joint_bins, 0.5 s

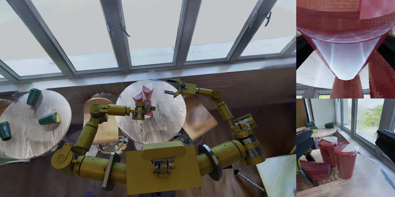R joints -77 53 86 -88 116 55 -76, 543 -116 222, 33 94 -5, 94 -33 0, 91. L joints 9 92 6 -80 -62 81 91, 459 33 21, 34 -11 -93, 21 98 -4, 78. Camera -125 50 1318, 46 -2 -89, -10 -100 -2

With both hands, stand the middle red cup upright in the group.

128 128 128 128 128 128 128 255 129 122 118 123 127 127 110 190
